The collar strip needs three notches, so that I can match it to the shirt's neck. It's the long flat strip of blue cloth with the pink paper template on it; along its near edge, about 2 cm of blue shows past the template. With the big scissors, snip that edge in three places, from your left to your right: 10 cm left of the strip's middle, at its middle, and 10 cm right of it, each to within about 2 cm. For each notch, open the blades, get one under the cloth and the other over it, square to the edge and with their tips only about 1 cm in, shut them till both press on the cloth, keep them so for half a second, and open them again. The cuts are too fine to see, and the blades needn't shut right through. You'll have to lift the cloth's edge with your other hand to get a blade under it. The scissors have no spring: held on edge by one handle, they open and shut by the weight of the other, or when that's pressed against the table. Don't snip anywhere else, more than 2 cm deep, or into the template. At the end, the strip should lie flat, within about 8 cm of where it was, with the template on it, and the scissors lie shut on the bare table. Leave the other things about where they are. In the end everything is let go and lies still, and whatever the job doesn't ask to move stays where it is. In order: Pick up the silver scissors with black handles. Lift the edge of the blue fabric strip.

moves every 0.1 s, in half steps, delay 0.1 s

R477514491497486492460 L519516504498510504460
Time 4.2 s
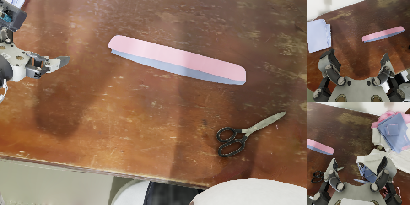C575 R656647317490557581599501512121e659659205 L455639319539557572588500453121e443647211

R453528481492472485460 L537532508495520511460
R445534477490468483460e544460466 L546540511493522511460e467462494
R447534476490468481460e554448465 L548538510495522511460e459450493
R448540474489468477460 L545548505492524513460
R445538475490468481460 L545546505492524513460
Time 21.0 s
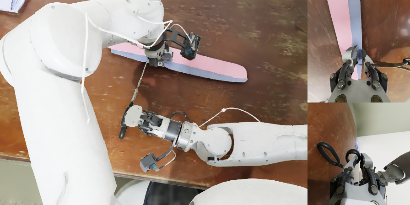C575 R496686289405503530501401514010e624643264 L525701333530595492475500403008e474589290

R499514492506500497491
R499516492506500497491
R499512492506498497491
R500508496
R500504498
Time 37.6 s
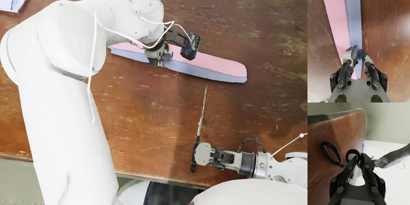C575 R543688264406527521473404507010e670631241 L525702333530595492475500403008e476588290

R471484508495502472491 L496514500
R471488508494504470491 L498514500
R471490508496504470491 L500516500
R468492506494502470491 L498518500
R471494508494502470491 L498518500
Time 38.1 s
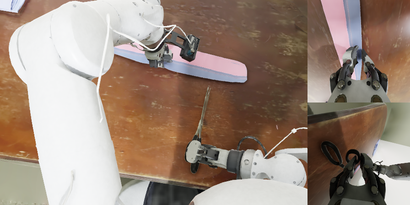C575 R539692266422559522443419516010e664630250 L525705334530595493475500403008e478589291

R471496508495504472491e444520539 L500516498
R473500509494504470491e438524538 L500516498
R475506509492506471491 L500516500
R475508509490506471491 L500510500
R477512507490506471491e419492550 L500504500
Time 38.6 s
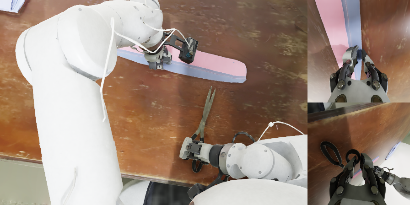C575 R538698268448583519421444526010e649634260 L525708334530595492475500403008e479592291

R479512511490506471491e418474552
R486516514492506469491 Le510492501
R513518506495502474491 Le512492503
R534516494496498480491e481458524
R543518493496500482491e491446525
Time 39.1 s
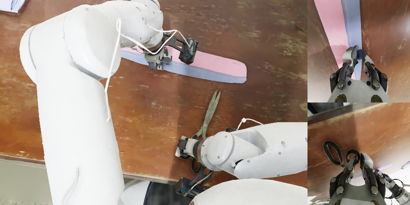C575 R538704269472595513411469534010e634632268 L525709333530595492475500403008e481591292

R522506501501500490491
R516504500501500494491
R520504496501500492491e486460516
R522506495501500490491e480450521
R516502498501498492491
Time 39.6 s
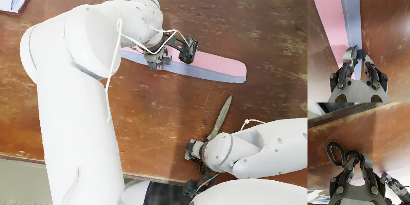C575 R548709266484598510408482535010e632623272 L525709334530595492475500403008e481591292

R510500499502498496491
R508500499502500498491e485466512
R506500499502500498491e481460512 Le510492501
R506498499502498496491 Le512492501
R504498498
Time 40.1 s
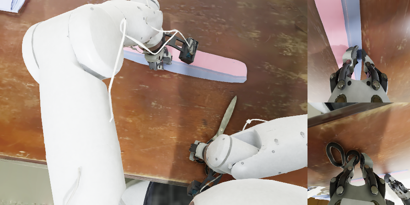C575 R552710266490599510407487535010e628616275 L525709334530595492475500403008e482591292

R504498500500500498491
R504500500e483470508
Re483472508
hold
R498496500
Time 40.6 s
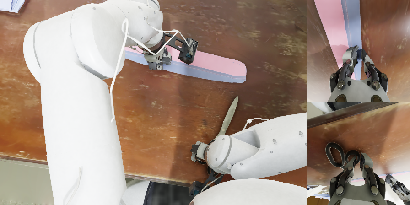C575 R553711265491599509407488535010e627612276 L525709334530595492475500403008e482590292

R498496500
R496496498
R496496498
R496498498
hold
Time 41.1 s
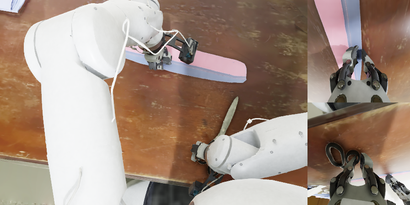C575 R553711265491599510407488535010e626612276 L525709334530595492475500403008e483590292

hold
hold
hold
R500498500500500500514 L500500500500500500514
R500498500500500500513 L500500500500500500514
R500500500500500498510 L500500500500500500510
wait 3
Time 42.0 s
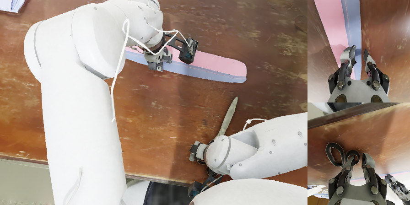C575 R553710265492599510407489535021e626611276 L525709334530595492475500403020e482590292

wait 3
R502480500496500497500 L498474500
R504462498491500493500 L496448500
R512442499495498505500 L471432508512500499500
R526432495500498514500e561438489 L447430512520500496500
R543426493500500520500e594434475 L431430512522498495500
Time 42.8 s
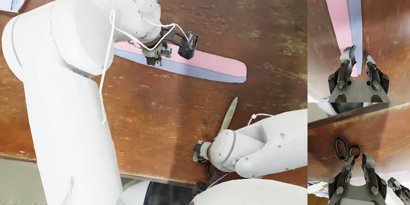C575 R555702264491599505407490535021e631606275 L522698335531595498475506403020e477582289

R552424496503500524500 L429430515525498493500e405454447
R554422493503502526500 L427430513525500493500e400464440
R553422491501502526500 L429428515525500493500
R534454496500502516500e570464447 L449446512519500494500
R512484503e514466484 L468466506512498497500
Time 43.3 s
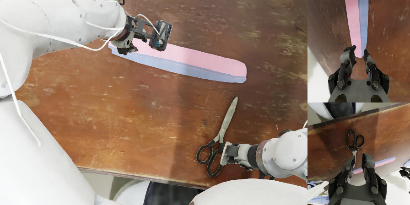C575 R566684262471595505410471533021e656594264 L503681340536591519476529407020e456571276

R504498502 L480478502506500497500
L484484502506500499500
R500502496 L484488502e478504483
R500500496e488480503 L488490499504500500500e480506484
Re486476504 L492490501
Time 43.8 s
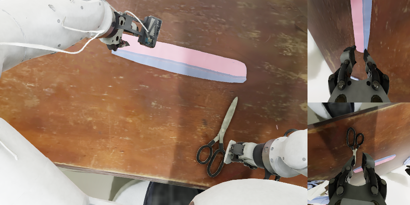C575 R567683262470595506411469534021e658590262 L498676341537590524477534409020e450569270

L494492499
L494494499502500498500
L492494499
L492496499502500500500
Re488480503 L496498498
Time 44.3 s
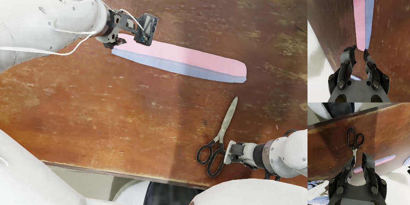C575 R567683262470595506411470534021e657588262 L496674341538588527478537410020e448569268

Re488480503
hold
hold
hold
hold
hold
